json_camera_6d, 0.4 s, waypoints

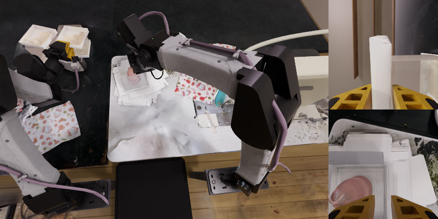R -81 -174 571, -22 -19 96, 94 -29 16, 15. L -388 -256 608, 27 -88 39, -4 39 92, 18. Camera 572, 5 -38 -92
{"right": {"position": [-0.081, -0.174, 0.571], "rotation": [-0.251, -0.936, -0.248, 0.942, -0.295, 0.159], "gripper": 0.015}, "left": {"position": [-0.388, -0.256, 0.608], "rotation": [0.962, 0.265, -0.067, -0.045, 0.394, 0.918], "gripper": 0.018}}

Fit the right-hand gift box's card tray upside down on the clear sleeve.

{"right": {"position": [-0.078, -0.193, 0.523], "rotation": [-0.237, -0.934, -0.269, 0.942, -0.289, 0.173], "gripper": 0.025}, "left": {"position": [-0.367, -0.236, 0.544], "rotation": [0.830, 0.084, -0.552, 0.418, 0.562, 0.714], "gripper": 0.016}}
